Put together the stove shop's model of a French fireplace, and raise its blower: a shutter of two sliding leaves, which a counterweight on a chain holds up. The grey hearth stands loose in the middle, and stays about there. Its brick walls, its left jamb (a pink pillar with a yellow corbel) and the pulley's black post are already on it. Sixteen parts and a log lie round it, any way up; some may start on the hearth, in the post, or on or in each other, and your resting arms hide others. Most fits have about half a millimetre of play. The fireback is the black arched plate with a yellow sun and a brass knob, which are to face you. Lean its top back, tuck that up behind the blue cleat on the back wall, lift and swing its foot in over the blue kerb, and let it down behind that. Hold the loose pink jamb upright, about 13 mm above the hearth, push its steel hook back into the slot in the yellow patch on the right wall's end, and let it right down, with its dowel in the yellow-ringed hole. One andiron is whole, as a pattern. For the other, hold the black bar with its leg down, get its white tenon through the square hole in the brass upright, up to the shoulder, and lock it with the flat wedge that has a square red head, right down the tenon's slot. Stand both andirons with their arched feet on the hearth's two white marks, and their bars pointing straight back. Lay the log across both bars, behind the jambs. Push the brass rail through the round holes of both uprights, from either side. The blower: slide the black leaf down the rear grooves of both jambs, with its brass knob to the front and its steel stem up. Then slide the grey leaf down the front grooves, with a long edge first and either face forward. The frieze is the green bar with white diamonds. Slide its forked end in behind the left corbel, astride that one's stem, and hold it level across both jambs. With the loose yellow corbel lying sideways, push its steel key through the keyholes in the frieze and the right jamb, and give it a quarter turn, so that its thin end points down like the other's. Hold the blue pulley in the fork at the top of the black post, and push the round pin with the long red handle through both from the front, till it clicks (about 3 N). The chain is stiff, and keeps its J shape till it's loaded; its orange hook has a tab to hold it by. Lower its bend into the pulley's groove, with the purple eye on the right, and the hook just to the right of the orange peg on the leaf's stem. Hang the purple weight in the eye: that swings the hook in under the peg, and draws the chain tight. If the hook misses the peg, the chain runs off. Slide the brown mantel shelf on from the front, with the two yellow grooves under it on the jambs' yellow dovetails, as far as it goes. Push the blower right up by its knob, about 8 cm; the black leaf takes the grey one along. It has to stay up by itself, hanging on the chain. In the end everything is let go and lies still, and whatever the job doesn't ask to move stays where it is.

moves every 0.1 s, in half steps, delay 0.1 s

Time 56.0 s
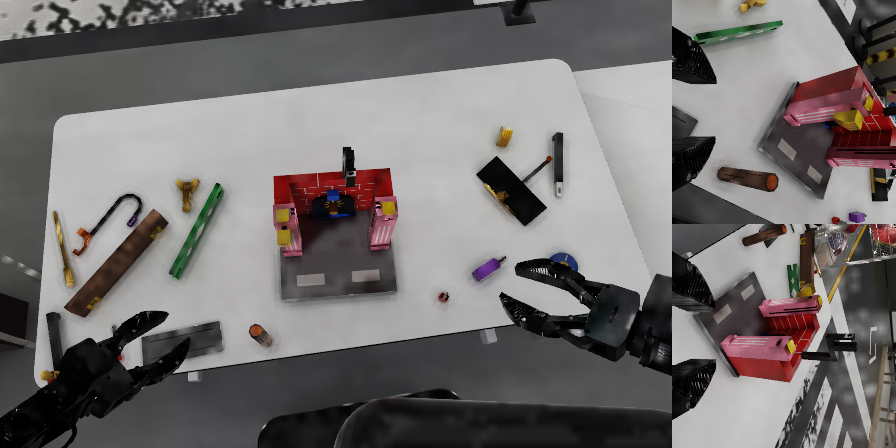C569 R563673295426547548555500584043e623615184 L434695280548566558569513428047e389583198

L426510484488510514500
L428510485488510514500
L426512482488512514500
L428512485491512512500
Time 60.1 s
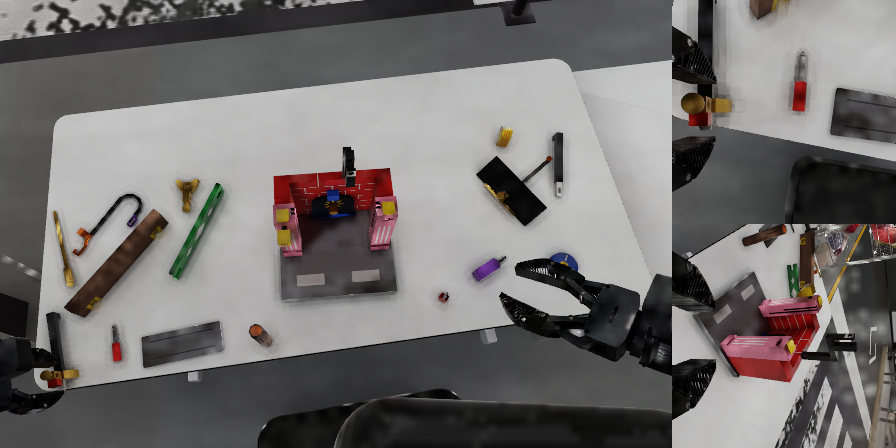C569 R563673295426547548555500584043e623615184 L375723263524597509535500406043e392601207

L501500496500500500462
L499500496498500500475
L499500496498500500474
L500500500500500500474
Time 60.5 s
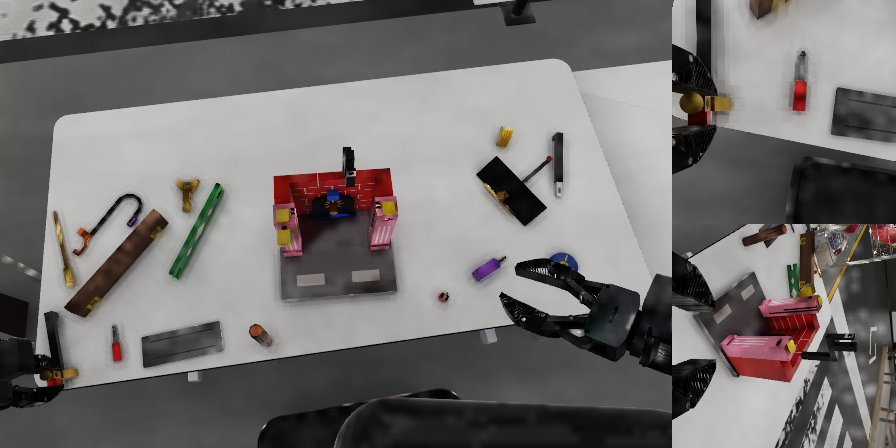C569 R563673295426547548555500584043e623615184 L375723263524597509535500406026e392600207

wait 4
L500482500
L500462500
L500430500
L502410500
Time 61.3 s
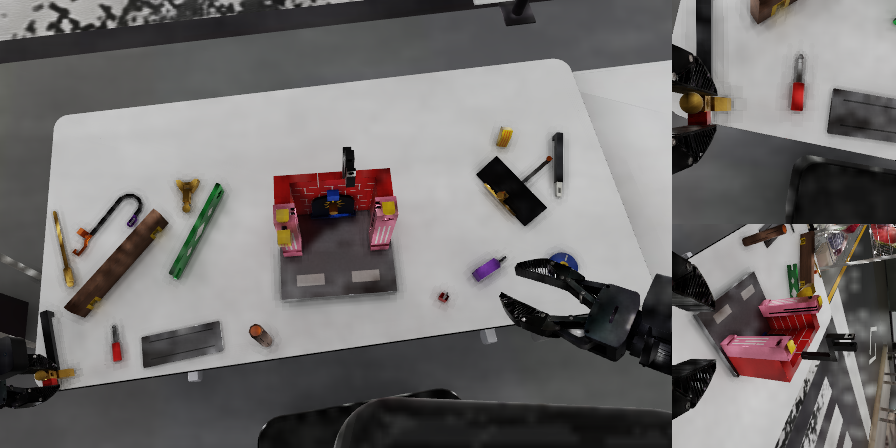C569 R563673295426547548555500584043e623615184 L375717262524597509535500406026e391596205

L530410503497506495490
L559418504492510492490
L576442508490512491490
L572460509489512493490
